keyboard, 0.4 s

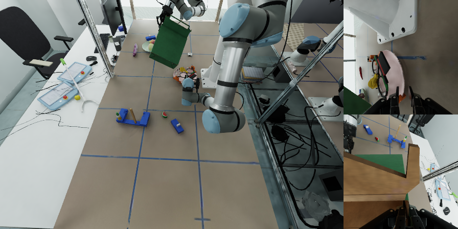R -100 648 1320, -45 78 -43, -89 -44 15, 4. L 132 931 974, 5 68 73, -4 73 -68, 26. Camera 996, 1 83 57, 100 -1 0

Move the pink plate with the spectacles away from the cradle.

R> a16 f12 s8 i1 e8 l9 x4
